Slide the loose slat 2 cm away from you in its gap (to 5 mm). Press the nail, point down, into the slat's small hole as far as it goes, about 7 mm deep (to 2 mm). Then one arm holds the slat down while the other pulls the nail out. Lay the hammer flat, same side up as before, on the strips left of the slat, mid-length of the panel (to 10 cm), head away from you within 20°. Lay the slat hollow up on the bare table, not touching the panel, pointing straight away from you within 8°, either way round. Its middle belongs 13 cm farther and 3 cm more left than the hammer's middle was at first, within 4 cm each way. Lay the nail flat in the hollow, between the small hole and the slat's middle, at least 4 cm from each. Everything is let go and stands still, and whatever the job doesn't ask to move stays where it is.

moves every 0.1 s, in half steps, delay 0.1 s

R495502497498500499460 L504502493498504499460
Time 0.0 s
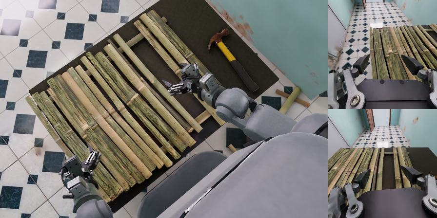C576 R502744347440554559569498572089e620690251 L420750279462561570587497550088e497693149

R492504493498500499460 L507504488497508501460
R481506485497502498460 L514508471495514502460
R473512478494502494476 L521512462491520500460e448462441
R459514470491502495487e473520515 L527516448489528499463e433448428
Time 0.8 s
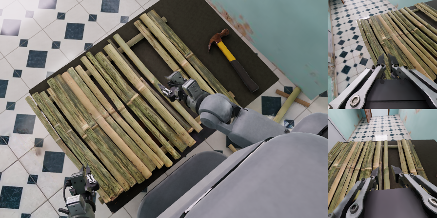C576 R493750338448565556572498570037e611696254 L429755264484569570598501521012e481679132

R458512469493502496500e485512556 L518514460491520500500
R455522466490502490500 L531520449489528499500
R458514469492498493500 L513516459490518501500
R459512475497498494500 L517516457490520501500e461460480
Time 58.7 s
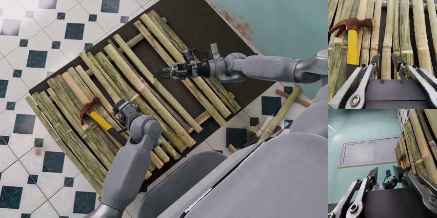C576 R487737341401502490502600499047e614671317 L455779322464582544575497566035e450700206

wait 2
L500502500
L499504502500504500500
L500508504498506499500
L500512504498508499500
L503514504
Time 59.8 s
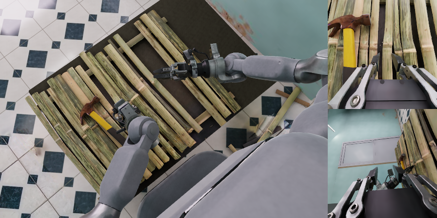C576 R487737341401502490502600499047e614671317 L455782323466583545578498563035e448699206

L500512500
L500508500
hold
hold
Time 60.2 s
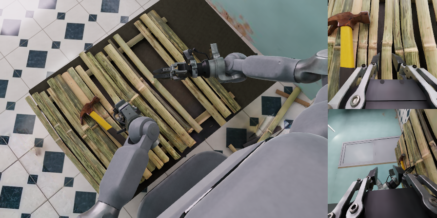C576 R487737341401502490502600499047e614671317 L455784323466583545578498563035e447699207

hold
hold
L502500501501500498465
L502500501501500498465
L500500500500500500473
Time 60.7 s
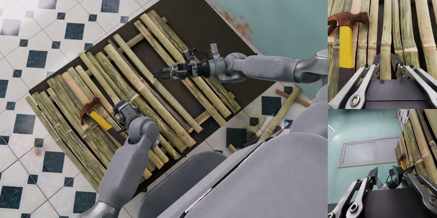C576 R487737341401502490502600499047e614671317 L455784323467583545578497563028e447699207

L500500500500500500473
L500500500500500500473
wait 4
L500494500
L500488500
L500472500
L500462500
L498456503
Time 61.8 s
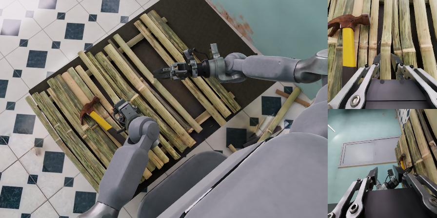C576 R487737341401502490502600499047e614671317 L455781323467583545578497563028e447698207

L498456503
L498466503
L500474504
L499486502
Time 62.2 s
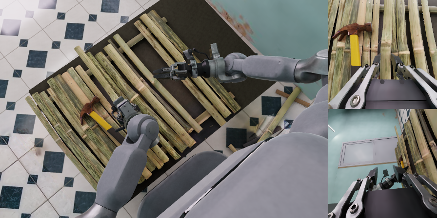C576 R487737341401502490502600499047e614671317 L455774323467583545578497563028e445698206

L499492502
L499498502
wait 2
L499490502
L499482502503500499490
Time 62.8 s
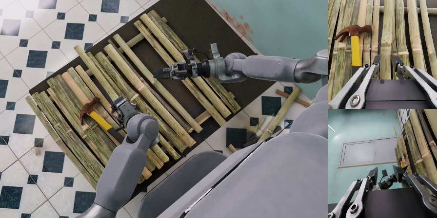C576 R487737341401502490502600499047e614671317 L455773323467583545578497563028e445698206

L502470505508500493490
L503466506512500486490
L507466508518500480490
L510468510521498475490
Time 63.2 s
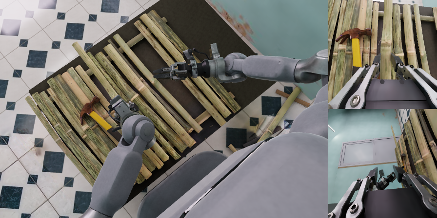C576 R487737341401502490502600499047e613671317 L456767324472582550578488562028e442697202

Re496492511 L510472510523498471490
Re495490513 L509472512525498472490
L506476510525498472490
L509476512524500470490
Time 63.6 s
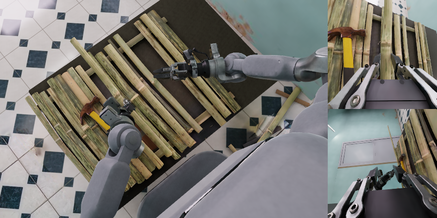C576 R487737341401502490502600499047e613670319 L458761327488576563572463558028e439695193

L506476510523498471490
L504476509525498472490e509500455
L509478509525498472490e514502458
L503482506523496471490
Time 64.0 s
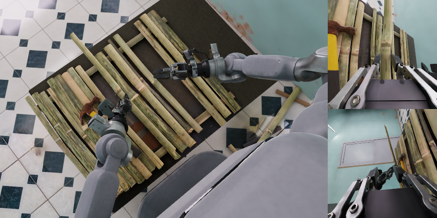C576 R487737341401502490502600499047e613670319 L461755330503564576562439549028e439694184

Re496492511 L502482508523498471490
Re495490513 L501484507522498473490
L501484507522498473490
L502484508521498471490
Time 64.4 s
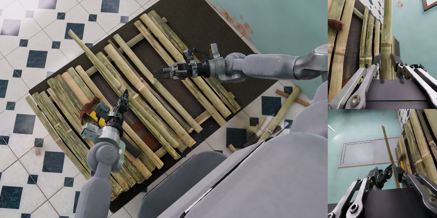C576 R487737341401502490502600499047e612669320 L463749333515548587547420537028e441694179

R494500494 L501486507521496471490
R490500490 L502486508522498473490e529514493
R478500478497500501500 L505486507523498471490
R467502468 L502486508521496471490
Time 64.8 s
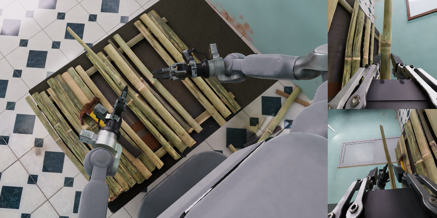C576 R486737341400502490502600500047e612669320 L464743335522528593528407522028e444695177

R462502461 L502490508519498474490
R468502464 L505490507517500478490
R474500472 L500494504512498482490
R478502474 L500496504510498487490
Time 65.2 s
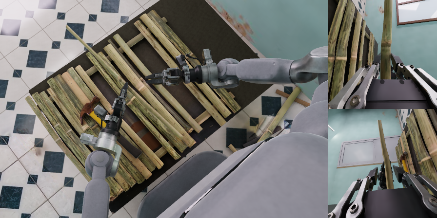C576 R480737336400501490501600499047e611671319 L464738337525511596511401508028e449698179

R480502478 L503496504509500489490
R484502480 L502498501508500490490
R486502483 L499498502507498492490
R486502483 L501496503504498493490
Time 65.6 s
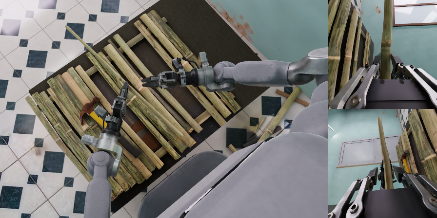C576 R477736333400501490501600499047e610672319 L465737338525503597503400502028e451699180

R487502482 L503496504504500493490
R487504482 L503494502507500492490
R492504486 L502498501506500494490
R496502491
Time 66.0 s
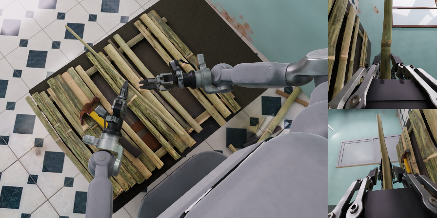C576 R475736331400501490501600499047e609673319 L465736338525498597499400498028e452700182

R499502493
R499504493
R498504495
R499502497
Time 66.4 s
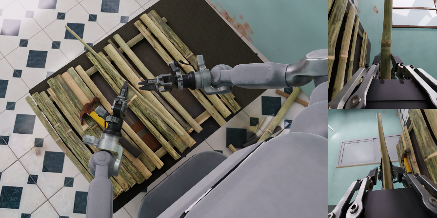C576 R474737330400501490501600499047e609673319 L465736338525497597498400498028e452700182

hold
hold
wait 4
R494500494
R489500491498502499500
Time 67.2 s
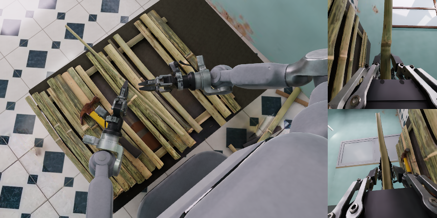C576 R474737330400501490501600499047e609673319 L465736338525497597498400498028e452700182

R484498487
R488498484
R490500485
R491500488
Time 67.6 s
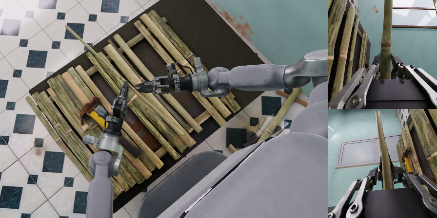C576 R471736328400501491502600498047e608674318 L465736338525497597498400498028e452700182

R493500492
R493502492
R492502489
R494500490
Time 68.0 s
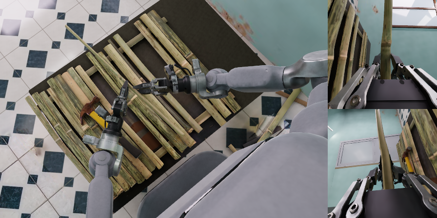C576 R470736326400502491502600498047e608675318 L465736338525497597498400498028e452700182

R498502495
R502504497
R501504498
R503504499
R503504499
R503504499
hold
R502502501501500498460
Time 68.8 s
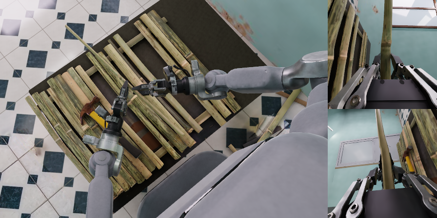C576 R469736325400501491502600498047e608675318 L465736338525497597498400498028e452700182

R502500501501500498460
R500498500500500500463
R500496500499500502473
R500496500499500502473
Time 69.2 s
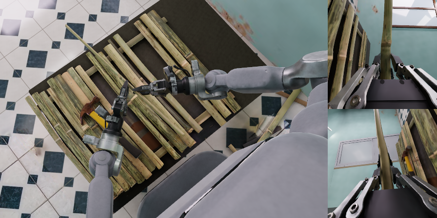C576 R469737325400502491503600498028e608675318 L465736338525497597498400497028e452700182

R500496500500500500473
hold
hold
hold
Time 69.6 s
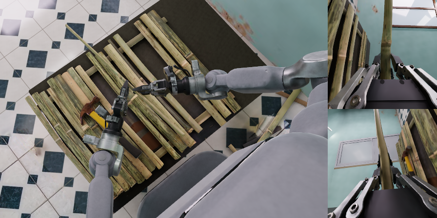C576 R469737325400502491503600498028e608675318 L465736338525497597498400497028e452700182

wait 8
L497502501497500501523
L497502501497500501523
L498500499500500500520
R501504503 L504494500503500499507
R501506503 L506494501
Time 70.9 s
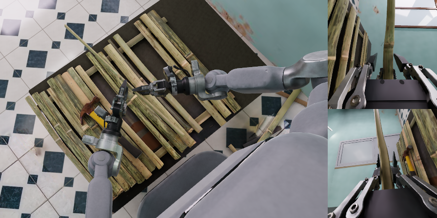C576 R469736325400502491502600498028e608675318 L464737338524498597499400499049e452700182

R501506503 L506496501
R501504503 L504496500
L504498500
hold
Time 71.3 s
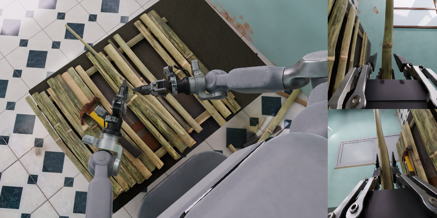C576 R469736325400502491502600498028e608675318 L464736338524498597498400498050e452700182

L497500489
L490500481
R508502507 L474502460
R515502515 L464498446499500502500
R533506527505500496490 L457502437494498510500
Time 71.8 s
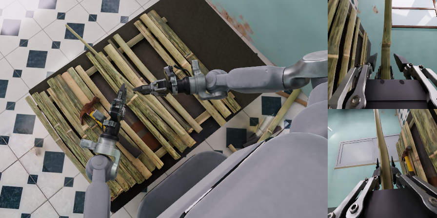C576 R470737326400502491502600498028e608674318 L462736333525498597499400498050e450698178

R547510540509500491490 L458500440491498516500
R535504531508500493490 L475496463494500510500
R536506529510500490490 L478496474494500515500
R548514534516500484490 L477500471488500521500e490480465
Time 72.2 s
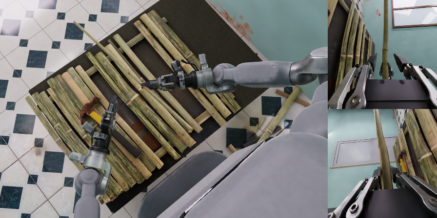C576 R477739331401508491508600502028e612670319 L455737323524505597507400503050e446693168

R545512534515500485490 L475500475489498519500e492482468
R544512532514500483490 L479496477491498520500
R551516531519500478490 L477500471488500525500
R543510526516500484490e529468498 L479498477491500520500
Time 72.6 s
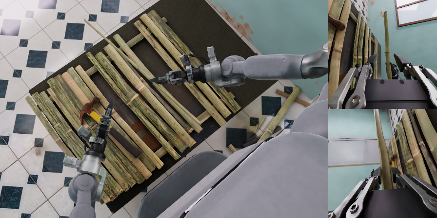C576 R486743337403521493520597513028e617663321 L451738317522517596523403512050e443689162

R544512524516500484490e527470497 L479496479491498520500
R552520527518500480490 L477502471485498526500
R544514527514500483490 L480498478489500519500
R544514527514500483490 L482494479491500520500
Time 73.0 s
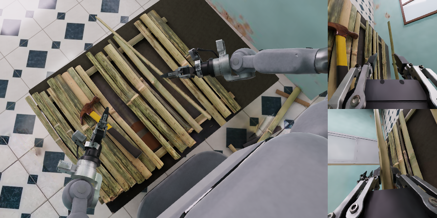C576 R495747343406535496533591525028e622656321 L447739312518529594538410520050e439683156

R552518529519498478490 L474500472487498527500
R544512527516500484490 L480496478489500519500
R541512525516500484490 L484496480490500517500
R550520526519498478490 L474502472487500527500e493478480
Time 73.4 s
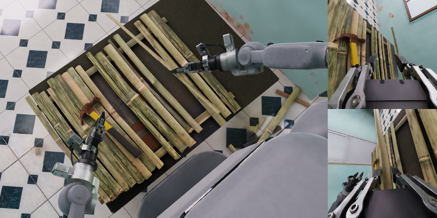C576 R504751349412547501544583535028e626650322 L443740307512538591551418528050e436678152

R544514524514500483490 L480498478491500520500e498484483
R543512526516500484490 L482496479490498517500
R551520528519500478490 L475502470485498526500
R544514524514500483490 L482496479491500520500
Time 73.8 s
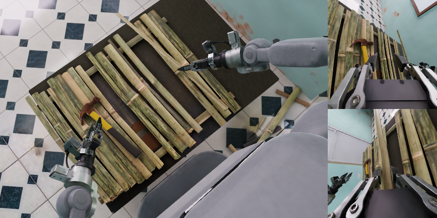C576 R514755354419559507555571545028e628644322 L438742302504548588563431535050e435674149

R542512523514500483490 L485496478489500519500
R552518529519500478490 L476504468485498526500
R542512523515500485490 L485500478489500519500
R542514523516498484490 L488502477490500517500
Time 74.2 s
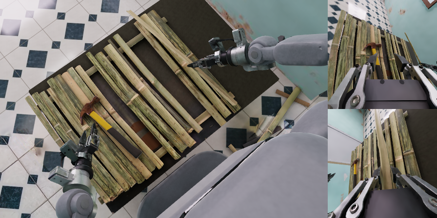C576 R523759360428568515564557552028e630640322 L433742297495555583573445541050e433670147

R553522528520498477490 L477502471486500524500
R543514522514500483490 L485500478489500519500
R541514521513500484490 L487500479489500519500
R555520528519500478490 L478504469485500526500
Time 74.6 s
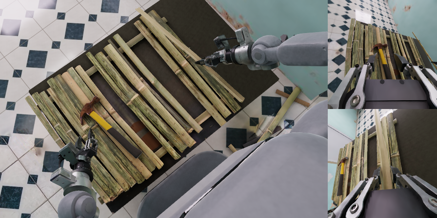C576 R532763365437574523570541558028e631637321 L429743292486560578580460545050e431667146

R545516523514500483490 L483502477489500519500
R544516520513500484490e507500492 L486502476490500517500
R553522528519500478490e507504492 L478504469486500524500
R544518520514502483490 L486504476488500518500
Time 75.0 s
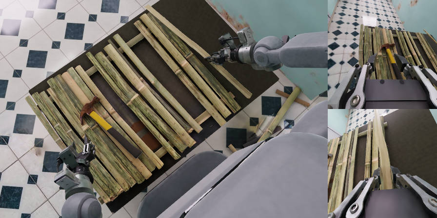C576 R542767372448579533575523562028e631637321 L424744287475564573585478548050e431666145

R537520516513500484490 L488502480490500517500e506504497
R540524522514500483490 L481500480489500519500e506504497
R533522514510500487490 L490502485494500510500
R525526509508500490490 L493498492496500507500
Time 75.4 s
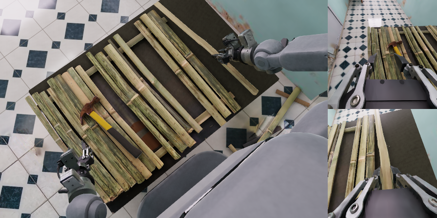C576 R550771377458581541577508564028e631638320 L420744282467566568587493549050e431666145

R521532507507500492490 L496502491496500507500
R520534505504500493490 L497500494
R515522502
R509518500
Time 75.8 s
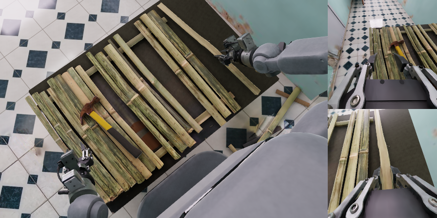C576 R553776379461581545577501564028e630641320 L419744281465565567587497549050e431666145

R505518498
R505520498
R504520497501500498490
R504516497
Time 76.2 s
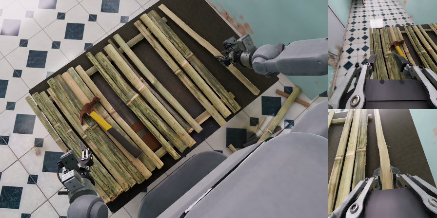C576 R554779379462581545577500564028e630644320 L419744281464565567587497549050e431666145

R503516495
R506518497
R506514497
R505508496
